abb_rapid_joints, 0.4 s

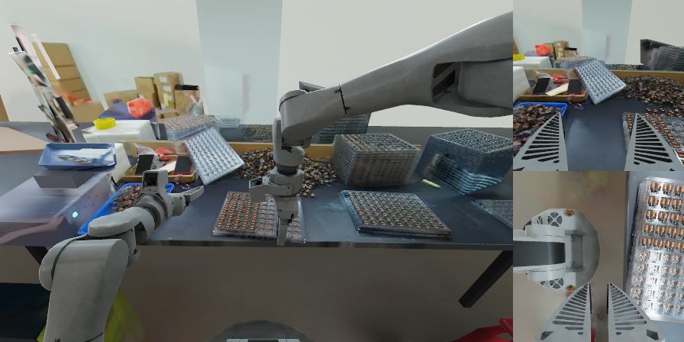R joints 40 -20 -119 -98 63 -59 39, 333 -52 105, 0 0 -100, 100 0 0, 29. L joints 83 2 -7 -146 -3 63 -5, 447 268 203, 94 0 -34, 0 -100 0, 119. Base. Camera -119 25 600, 87 0 -50, 0 -100 1
T_ROB_R: MoveAbsJ [39.8,-20.4,-119.3,-97.9,63.1,-58.7,39.5], vmax, fine, tool0;
T_ROB_R: g_MoveTo 28.8;
T_ROB_L: MoveAbsJ [82.7,1.9,-7.0,-146.0,-2.5,63.4,-4.9], vmax, fine, tool0;
T_ROB_L: g_MoveTo 118.7;
Set_base [0.0,0.0,0.0];

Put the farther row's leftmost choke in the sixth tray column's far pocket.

T_ROB_R: g_MoveTo 28.9;
Set_base [20.9,3.8,0.0];
